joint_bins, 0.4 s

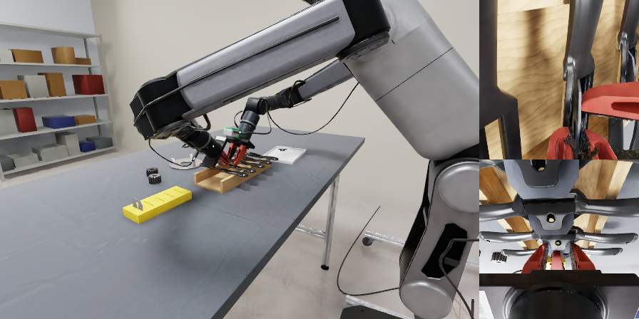R joints 16 151 -66 -30 -50 6, 389 1 66, 11 62 -77, -99 17 -1, 30. L joints -15 148 -82 -11 40 -39, 393 29 68, -12 -75 -65, -11 -64 76, 4. Camera -85 760 353, 48 -82 -30, -86 -51 0

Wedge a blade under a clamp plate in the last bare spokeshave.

142 110 146 146 122 122 78 127 125 130 126 127 130 42
